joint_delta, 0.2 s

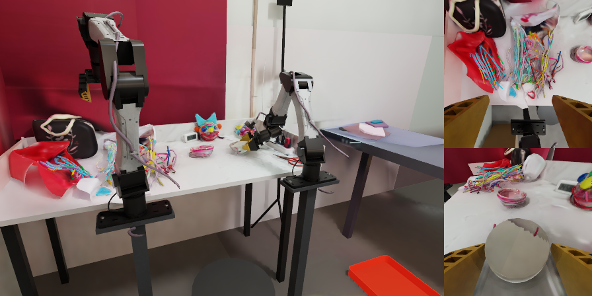R joints -11 124 67 -23 -67 -75, 396 -228 41, 24 90 -37, 96 -28 -6, 94. L joints 12 76 97 -83 6 12, 274 355 315, 47 1 -88, -1 -100 -1, 94. Camera -696 323 452, 87 -35 -33, -37 -93 1

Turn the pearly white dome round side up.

R515499467541503553500
